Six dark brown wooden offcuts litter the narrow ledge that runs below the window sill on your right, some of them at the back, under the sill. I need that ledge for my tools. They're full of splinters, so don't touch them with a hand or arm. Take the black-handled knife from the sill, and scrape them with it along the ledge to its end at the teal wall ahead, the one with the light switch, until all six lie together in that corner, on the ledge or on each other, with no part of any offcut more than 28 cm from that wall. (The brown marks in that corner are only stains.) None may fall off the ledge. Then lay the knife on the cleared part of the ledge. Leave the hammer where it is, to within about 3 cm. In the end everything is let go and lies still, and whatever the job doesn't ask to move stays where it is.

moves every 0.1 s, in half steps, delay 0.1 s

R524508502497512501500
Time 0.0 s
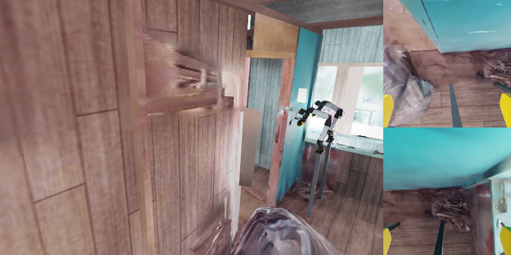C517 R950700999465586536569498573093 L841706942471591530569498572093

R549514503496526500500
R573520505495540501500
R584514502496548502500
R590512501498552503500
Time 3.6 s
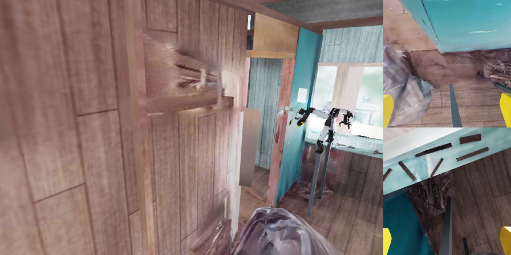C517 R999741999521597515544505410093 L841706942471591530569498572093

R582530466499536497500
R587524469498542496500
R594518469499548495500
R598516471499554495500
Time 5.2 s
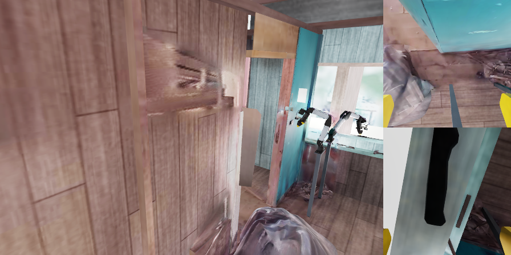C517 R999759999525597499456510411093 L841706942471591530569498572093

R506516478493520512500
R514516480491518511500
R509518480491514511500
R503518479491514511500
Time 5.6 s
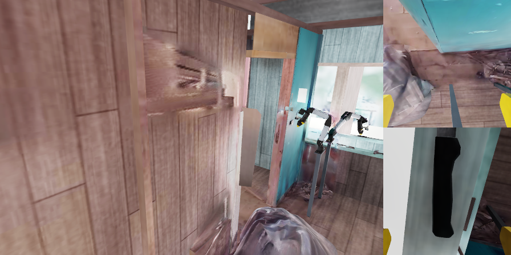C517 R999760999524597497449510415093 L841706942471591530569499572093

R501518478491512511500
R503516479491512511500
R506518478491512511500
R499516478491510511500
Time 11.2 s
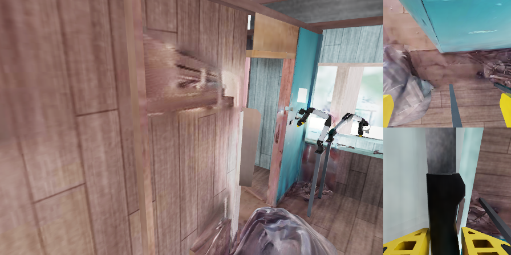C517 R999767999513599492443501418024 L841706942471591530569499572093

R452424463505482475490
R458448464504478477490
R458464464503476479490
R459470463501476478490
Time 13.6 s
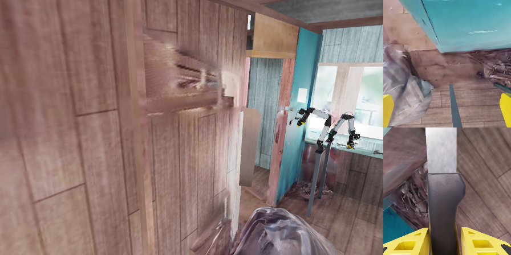C517 R999806998516599506516504401024 L841706942471591530569499572093

R528506516505482487490
R528502516505484487490
R525504517505484487490
R524504518505486487490
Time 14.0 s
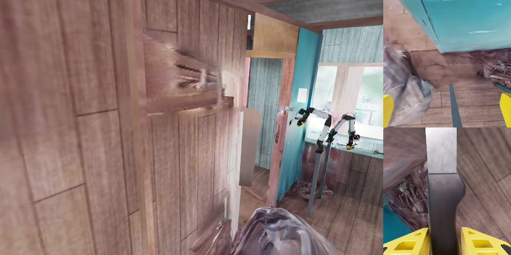C517 R999809999516598507522504402024 L841706942471591530569499572093

R524502518504486489490
R521498519506488490490
R520492518506490490490
R522490517506490490490
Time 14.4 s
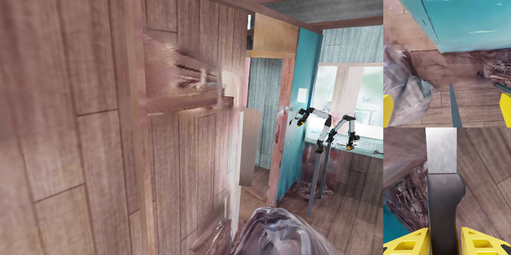C517 R999811999517598508524503403024 L841706942471591530569499572093

R521488516506490490490
R518488517505492491490
R518488517505492491490
R517490514504494493490
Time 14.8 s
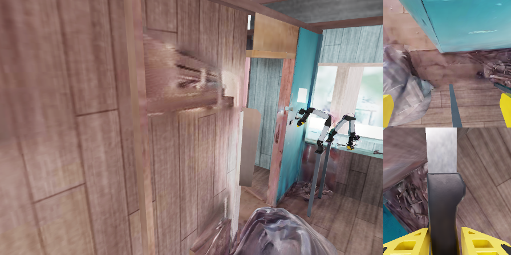C517 R999811999518598509526504404024 L841706942471591530569499572093

R515490511504496493490
R511490504503498495490
R509492501
R507492500
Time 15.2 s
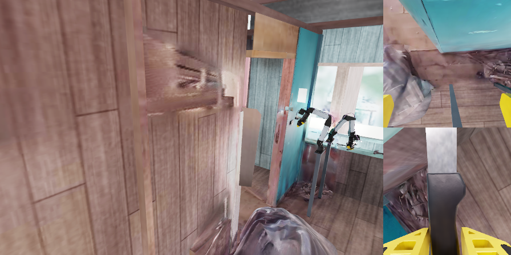C517 R999811999519598511528506404023 L841706942471591530569499572093

R506492497
R506494497
R506494497
R506494497
R506494497
R505494499
R504498498
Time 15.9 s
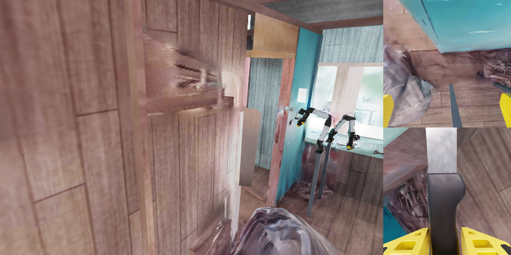C517 R999810999520597511528505404023 L841706942471591530569499572093

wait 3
R506514497495502501490
R514528496490504501490
R490546501490504510490
R458564508488504521490
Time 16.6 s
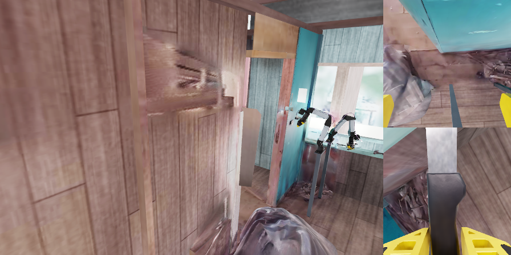C517 R999810999522597511529504404024 L841706942471591530569499572093

R443552516490506522490
R446528518491506516490
R447514525492508509490
R445508531493508505490
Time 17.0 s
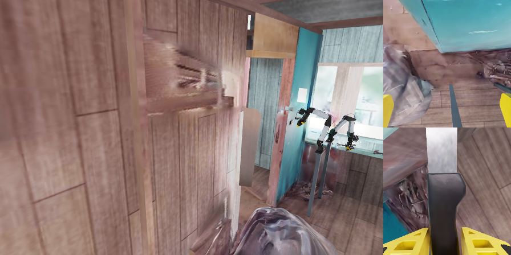C517 R999815999516598510529505404024 L841706942471591530569499572093

R444504542492508502490
R442502550492506502490
R446502554492504502490
R451504553492504502490
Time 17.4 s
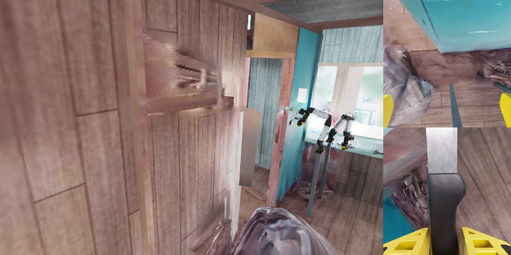C517 R999815999513599510531505405023 L841706942471591530569499572093

R452504548493506500490
R452502544493508500490
R463502525493510500490
R466502515493510500490
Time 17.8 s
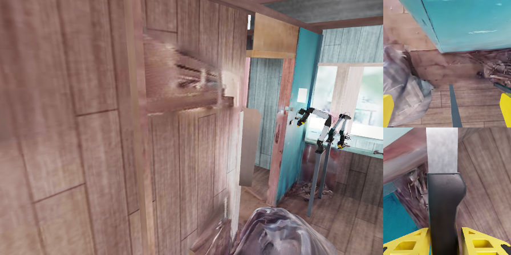C517 R999815999512599510534506406023 L841706942471591530569499572093

R468504507492510502490
R466504508492508502490
R467506506492506502490
R469506501492506502490
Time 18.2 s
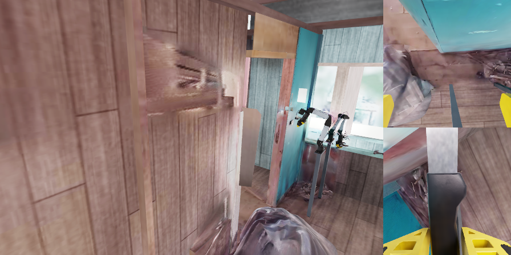C517 R999815999512599511533507406023 L841706942471591530569499572093

R476506493490506501490
R479506493490504501490
R478506494489502503490
R477508496489500503490
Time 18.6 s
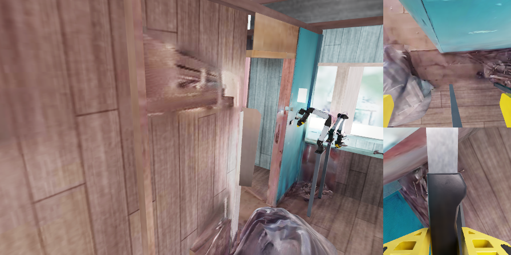C517 R999815999512599511533507406023 L841706942471591530569499572093

R476510498489500503490
R478510494489500503490
R481510489489502503490
R483510486491502504490
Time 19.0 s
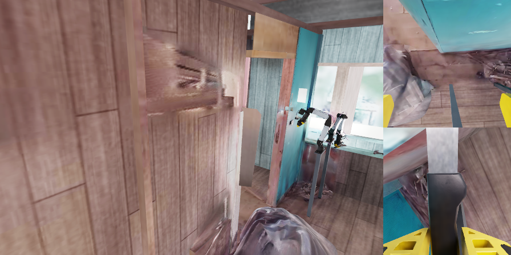C517 R999815999511599511534506406023 L841706942471591530569499572093

R484510484491502504490
R484510484491502504490
R484510484491502504490
R484510484491502504490
R484510484491502504490
R484508484491502504490
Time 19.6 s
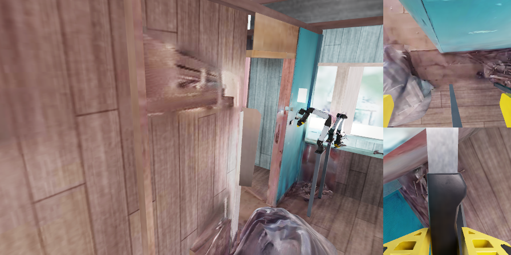C517 R999815999512599510534506406023 L841706942471591530569499572093

R483508486493502505490
R485508487493502505490
R488506489495502504490
R487506490497502505490
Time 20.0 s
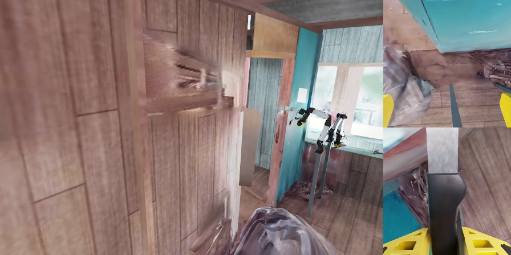C517 R999816999513599508535503406023 L841706942471591530569499572093

R487504490497502505490
R491504492
R492502493
R493502496
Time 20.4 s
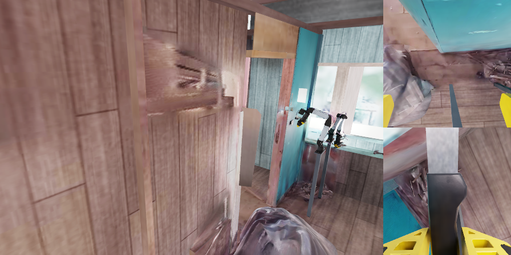C517 R999816999512599507534503406023 L841706942471591530569499572093

R493500496
R493500496
R495500497
R494500499
R494500499
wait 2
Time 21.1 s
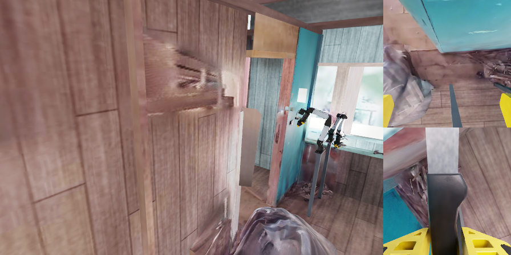C517 R999816999511599507534503406023 L841706942471591530569499572093

hold
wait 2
R479506509500502504490
R457514515498506508490
R444516530499506506490
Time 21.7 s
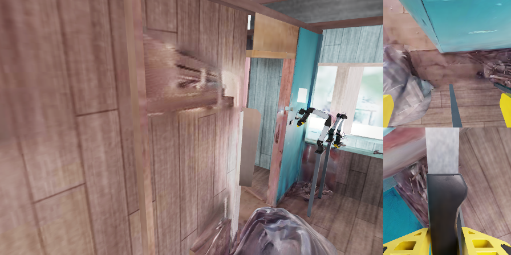C517 R999817999510599506533503406023 L841706942471591530569499572093

R440514544498504503490
R443508551500504500490
R449504554501504498490
R456500560502506497490
